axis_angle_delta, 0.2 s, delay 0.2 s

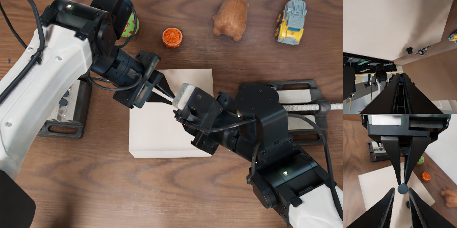R 316 -16 178, 51 69 -51, 85 -48 21, 27. L 332 11 177, -22 -70 -68, 86 -47 21, 8. Camera 151 -2 712, 27 1 -96, 3 -100 -1

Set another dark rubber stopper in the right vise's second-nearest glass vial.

right position: 0.2 0.1 0.3; rotation: 0.51 -0.86 0.04 0.6; gripper: 2.7
left position: 0.0 0.0 0.0; rotation: 0.15 -0.69 -0.71 0.1; gripper: 0.5
